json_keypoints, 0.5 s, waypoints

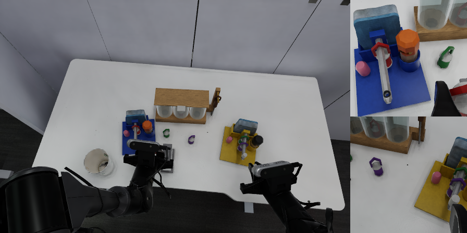R 238 -192 234, 74 22 -63, 28 -96 -2, 12. L 282 115 179, 77 -1 -63, -2 -100 -1, 30. Camera 83 24 858, 42 4 -91, 9 -100 0
{"right": {"points": [149.2, -219.1, 310.4, 233.5, -176.8, 234.4, 242.4, -208.0, 233.9]}, "left": {"points": [189.0, 115.8, 255.1, 281.1, 89.5, 178.5, 282.3, 139.7, 179.2]}}

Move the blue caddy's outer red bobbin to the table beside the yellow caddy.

{"right": {"points": [146.6, -220.7, 306.7, 229.8, -180.3, 229.3, 237.2, -204.3, 228.8]}, "left": {"points": [203.2, 68.6, 265.2, 288.8, 28.5, 188.2, 297.4, 71.3, 187.7]}}
